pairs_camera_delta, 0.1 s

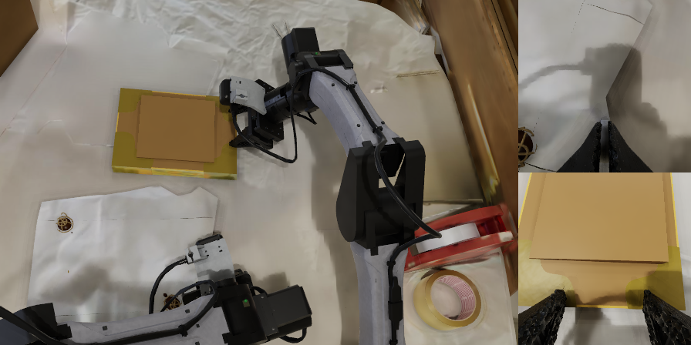R -44 -86 966, -74 30 61, -3 -91 41, 69. L -74 179 825, -24 -14 96, 94 -29 19, 8. Camera 857, 16 -44 -89

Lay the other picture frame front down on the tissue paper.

R: position x=+3 y=+7 z=+11 rotation rx=-0.9 ry=-8.2 rz=+3.5 grip=+1 | L: position x=+0 y=+0 z=+0 rotation rx=+0.1 ry=+0.0 rz=+0.0 grip=-8
